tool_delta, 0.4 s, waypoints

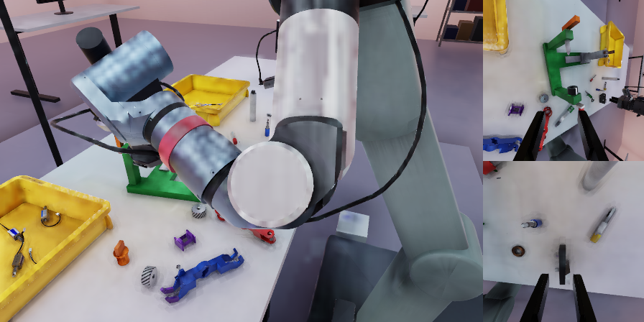R 173 446 1034, 0 100 0, 26 0 97, 32. L -165 332 568, -2 79 61, 30 -58 76, 45. Camera 538, 0 54 84, 100 1 0

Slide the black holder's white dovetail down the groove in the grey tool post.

R498500552500500499494
